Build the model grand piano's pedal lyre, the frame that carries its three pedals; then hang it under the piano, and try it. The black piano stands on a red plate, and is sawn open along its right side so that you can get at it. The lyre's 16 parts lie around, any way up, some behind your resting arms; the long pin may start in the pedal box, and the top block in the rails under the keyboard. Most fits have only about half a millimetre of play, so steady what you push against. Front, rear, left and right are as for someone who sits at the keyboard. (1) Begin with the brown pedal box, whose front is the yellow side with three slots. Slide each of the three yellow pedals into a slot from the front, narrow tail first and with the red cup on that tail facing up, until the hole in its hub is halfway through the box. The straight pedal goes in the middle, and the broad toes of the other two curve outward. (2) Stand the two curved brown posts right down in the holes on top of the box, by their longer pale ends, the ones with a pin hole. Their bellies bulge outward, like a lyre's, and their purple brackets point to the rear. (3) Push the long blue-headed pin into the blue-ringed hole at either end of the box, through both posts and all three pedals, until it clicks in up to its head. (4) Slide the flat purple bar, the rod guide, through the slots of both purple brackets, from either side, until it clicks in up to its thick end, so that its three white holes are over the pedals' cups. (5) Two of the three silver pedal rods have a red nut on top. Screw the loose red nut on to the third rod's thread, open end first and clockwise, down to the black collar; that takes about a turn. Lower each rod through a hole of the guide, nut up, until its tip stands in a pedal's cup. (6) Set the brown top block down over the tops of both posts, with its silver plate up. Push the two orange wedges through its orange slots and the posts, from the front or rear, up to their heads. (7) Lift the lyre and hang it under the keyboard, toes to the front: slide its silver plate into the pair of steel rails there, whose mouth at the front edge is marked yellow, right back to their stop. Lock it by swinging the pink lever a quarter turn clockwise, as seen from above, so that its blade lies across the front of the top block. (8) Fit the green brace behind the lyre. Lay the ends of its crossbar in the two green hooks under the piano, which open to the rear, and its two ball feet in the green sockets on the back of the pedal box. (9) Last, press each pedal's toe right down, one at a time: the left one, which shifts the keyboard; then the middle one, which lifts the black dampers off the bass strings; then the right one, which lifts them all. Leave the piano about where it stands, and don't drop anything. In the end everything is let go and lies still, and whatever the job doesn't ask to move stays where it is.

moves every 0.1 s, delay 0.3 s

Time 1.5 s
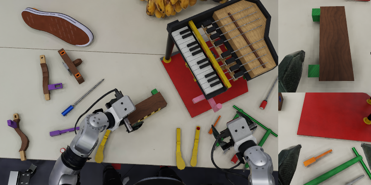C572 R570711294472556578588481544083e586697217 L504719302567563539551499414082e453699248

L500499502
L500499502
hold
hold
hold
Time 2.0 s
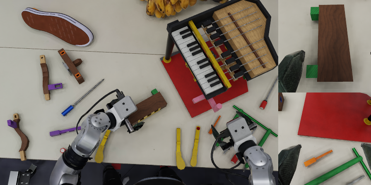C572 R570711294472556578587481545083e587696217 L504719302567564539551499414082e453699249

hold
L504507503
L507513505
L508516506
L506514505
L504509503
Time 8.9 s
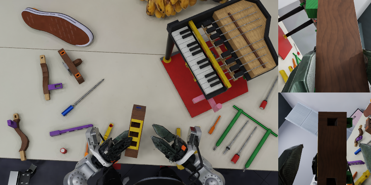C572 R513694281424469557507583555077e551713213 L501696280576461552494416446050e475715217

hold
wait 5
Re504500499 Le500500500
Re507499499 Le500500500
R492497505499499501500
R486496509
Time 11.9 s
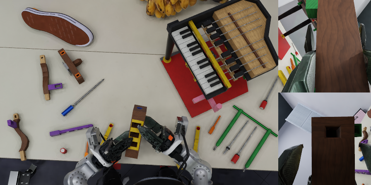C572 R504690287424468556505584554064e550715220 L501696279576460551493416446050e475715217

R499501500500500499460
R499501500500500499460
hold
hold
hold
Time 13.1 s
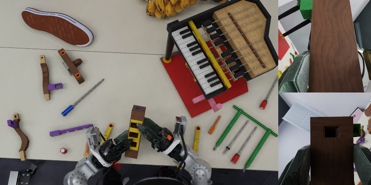C572 R503692288423471557507584553051e550715220 L501695279576460551493417445063e475715217

R501497500
R501498500
hold
R497502503503497494490 L492504495
R494505506506494487490 L484508490
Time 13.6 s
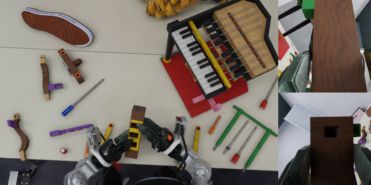C572 R503691288423469556506584554051e551715221 L501695279576460551493417445065e474714217

R490509508506491481490 L479512487
R490512510505492479490 L478513487
R490513511504493479490 L484508491505500506500
R491513514504495478490 L491504494511501512500
R488510511505493479490 L496506499513500517481
R487509510505492479490 L497505499514500518481
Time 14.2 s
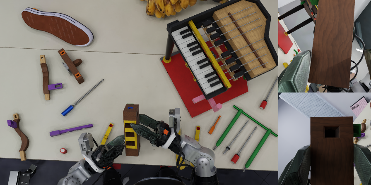C572 R499691289412481543515575564051e555714232 L495699275577461551494417445065e470713213

R487509510505492479490 L497504499515501518490
R487508511505493479490 L497504499516501518500
R487508512505493479490 L497504500516501518500
R488508512505493479490 L498503500516501518500
R489509513506493478490 L498503499517501517500
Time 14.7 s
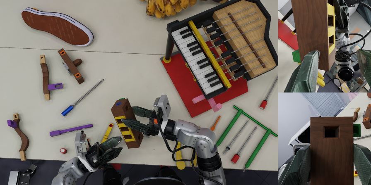C572 R492693293405508529528560575051e557707250 L493701274586471541512432428047e463711213

R490509515506494478490 L498503499517502517500e484492500
R492509516506495479490 L497503499517502517500e482491500
R494509516506495479490 L497503500517502516500
R497511517507495479490 L498502500518502514500
R498512517507495479490 L497503500518503515500
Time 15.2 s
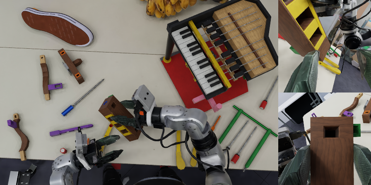C572 R485695296408535516531542585051e554695264 L493702273593484532523457413047e459709214

R502515518507495480490 L497503500518503516500e486491503
R504516519508495480490 L496503500518503516500e484490503
R509520520508495480490 L497503500518503515500
R513522520509495480490 L497502501518503513500
R519527520509495480490 L497503501518504514500
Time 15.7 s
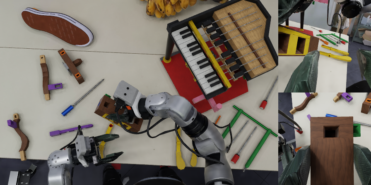C572 R482701298420559508529527592051e551683271 L493702273597494525523484404047e454707216

R523530520510495481490 L496503501518505515500e485488506
R518518518508498488490 L496503501512503511500e483486503
R520516518508499490490 L497501501510502508500
R522518518508498491490 L498499502510502506500
R525523519509498489490 L496500502512503509500
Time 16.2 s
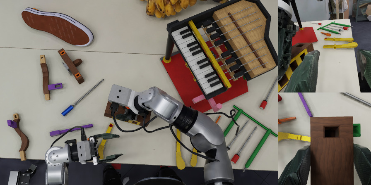C572 R488714301439579504521511597051e548676274 L493703272598508517516513402047e450705218

R518513517507500493490 L495503502515504512500e488488505
R510501515506502497490 L495503501517505514500e485485506
R505493514505503500490 L496502501518506514500
R503492514504503500490 L497501502518506513500
R503492514504503501490 L495502503518507514500
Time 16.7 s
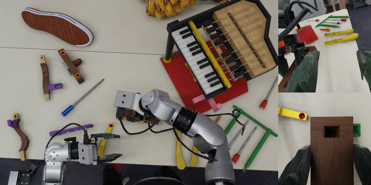C572 R495724302450587504515504599051e549677273 L493703271598516512506531405047e446701220

R503492514504504501490 L494503502518507515500e488485509
R502492511504503501490 L494503502517507515500e486481508
R501494507503502500490 L495503502517508515500
R500496504 L496501503517508513500
R500498502 L494502503517508514500
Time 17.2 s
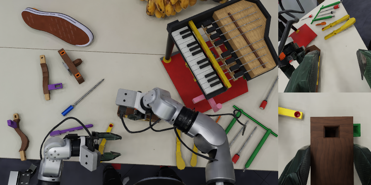C572 R496724304451587506516502599051e550677273 L493703271595532506487554417047e443697224

L493503503517509515500e491483508
L493503503517509516500e489479509
L493504503516509515500
L494503503516509514500
L493503504516510515500
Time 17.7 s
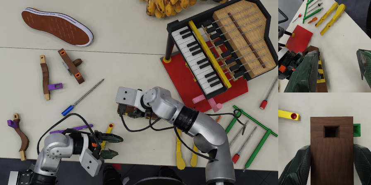C572 R496723306451587509517500598051e550676273 L492704271587549502464568436047e439692228

L491504504515510516500e494482509
L490504504515510516500e493480509
L490505503514510516500
L491504504514511515500
L490505505514511516500
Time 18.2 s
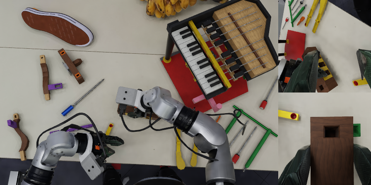C572 R496723306451587509518500598051e550676273 L490707270574567500438568462047e437686232

L488506505513510517500e497484508
L487507505513510518500e497482507
L486507504512510518500
L488507505511511517500
L485508505511511518500
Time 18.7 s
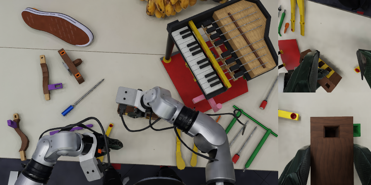C572 R496723306451587509518500598051e550676273 L488709270560580500421559486047e436682236

L484509506511510519500e500487507
L483510506510510519500e499486506
L482511506509510519500
L482512505508510518500
L481511506507508518500
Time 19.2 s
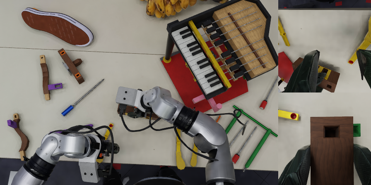C572 R496723306451587509518500598051e550676273 L483713270538592504408538510047e436677239

L485507507506506513500e500490504
L487506507505504510500e500489503
L487505506504502509500
L490505506504502507500
L489503507505501507500
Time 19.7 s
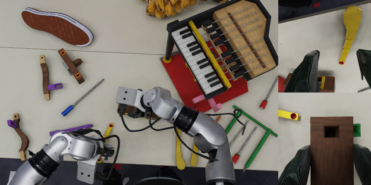C572 R496723306451587509518500598051e550676273 L478718270517598507405515527047e437675242

L489503508505501507500
L489503508505501507500
L491501508504501506500e500492502
L493499508504500504500e500490502
L495498507503499502500
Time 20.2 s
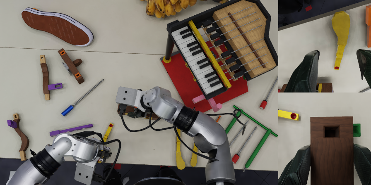C572 R496723306451587509518500598051e550676273 L475721269509599508406506533047e437674242

L497499506502498501500
L496497508503497501500
L496496509504497501500
L497497508503498501500
L498498505
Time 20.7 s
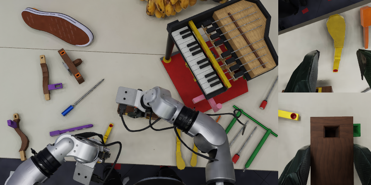C572 R496723306451587509518500598051e550676273 L474722269505600508407502536047e437672243

L499499502
hold
hold
R500505500
R500509500
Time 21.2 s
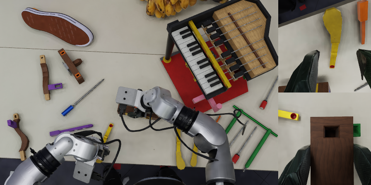C572 R496723306451587509518500598051e550676273 L473721271504599511406500534047e437672243

R500511500
R502509501
R502508501
R502509500
R501511499
R501512500
R501509500
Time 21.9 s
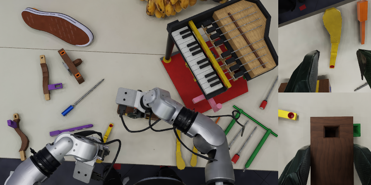C572 R496725306450586509517500598051e549678273 L473721271504599511406500534047e437672243

R502506500
R502504500
R502503500
R502503499
R502503499
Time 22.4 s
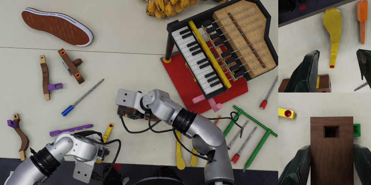C572 R495728306450586509517500598051e549679273 L473721271504599511406500534047e437672243

R501503499
hold
hold
hold
L499509501
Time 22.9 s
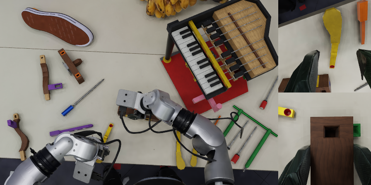C572 R496729306451587509517500598051e549679273 L473721271504599511406500534047e437672243

L499516502501499500500
L498519504
L498515505
L498509505
L499507503
L500508502
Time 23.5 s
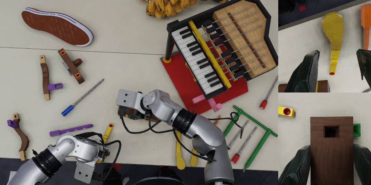C572 R496729306451587509518500598051e549680273 L473726271504599511406500533047e437675243

L500509501
L500509502
L500508502
L500509501
L499506501
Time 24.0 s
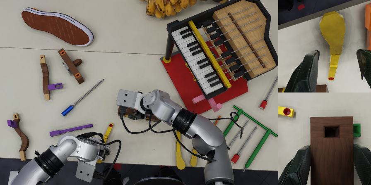C572 R496729306451587509518500598051e549680273 L473730272504599512405500532047e437678243

L499503501
hold
L501501501500500501460
L500501500500500501460
L500501499500500500468
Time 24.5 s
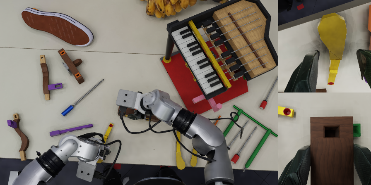C572 R496729306451587509518500598051e549680273 L473732273504599512405500532047e438679243

L501501499500500500484
L500501499500500500484
L500501500500501500484
hold
hold
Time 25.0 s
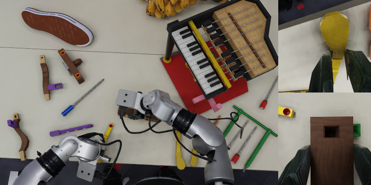C572 R496729306451587509518500598051e549680273 L473732273504599512405500532016e438679243

hold
hold
R500500500500500501516
R500500500500500501516
R500499500500500501513
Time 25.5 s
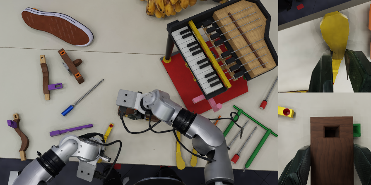C572 R496729306451587509518500598051e549680273 L473732273504599512406500533016e438679243

R501499501
hold
hold
hold
hold
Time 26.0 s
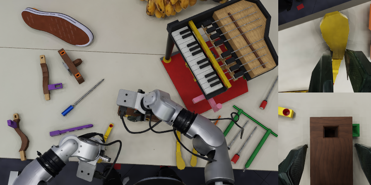C572 R496729306450586509517500598065e549680273 L473732273504599512406500533016e438679243

hold
R505492499
R510483498500500499500
R512477495 L500485499
R510474494 L500469499
R516483484 L512473497501498496490
R521492475499499502500 L523487495501496492490
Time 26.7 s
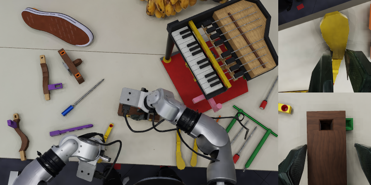C572 R499726306451587511519498598065e553679273 L473732273504599512406500533016e438679243

R524497467499499503500 L528496496502494491490
R523497466499498504510 L529494499502492493490
R523495467500498504510 L531493499502491495490
R522495468500498504505 L533494497500491497490
R523496468500498503500 L531499496500492501490e516508524
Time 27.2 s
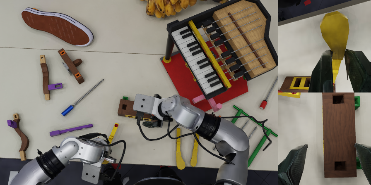C572 R510721298450586509519500598067e565678270 L480725271511598514404506529016e438677244

R523496469500498503500 L530503496500493504490e521508529
R524497468500498504500 L527507496501494506490
R524497470499499507500 L527512495500494506490
R525497472499498509500 L524514499502494508490
R524496474499498511500 L523515501503495508490
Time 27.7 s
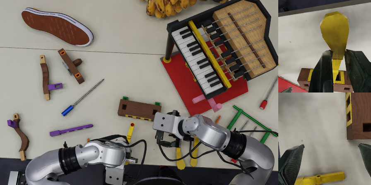C572 R522721284447585508519502598074e581680258 L496724270512598516402509519016e445682253

R523496482501498516500 L513511506502496506490
R523496491502499521500 L504506512501497504490
R511495515505500524500 L499500512501498502490e502481509
R500495536509501523500 L501498506e502479509
R497498530506501514500
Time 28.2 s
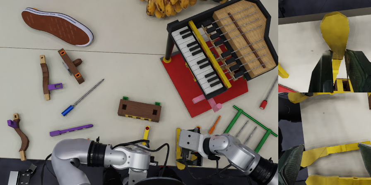C572 R536723272436576505520510598074e593676240 L507730270504598518401501514016e458685264

R498504525503501507500
R493505528503501505500
R489505533503501506500 L500497502e501484505
R496507522501502503500 L500498502e502481506
R497507517500502501500
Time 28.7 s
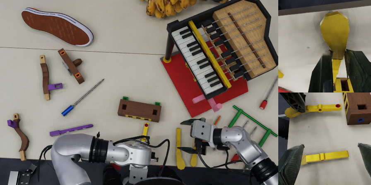C572 R535720283418556512517505598074e593682237 L507730271502598518401500513016e459680266

R495505515500501501500 L499502498
R493504515501500501500
R495505512 L500498502e503485504
R496504510 L500499502e503484504
R497503508500500500500
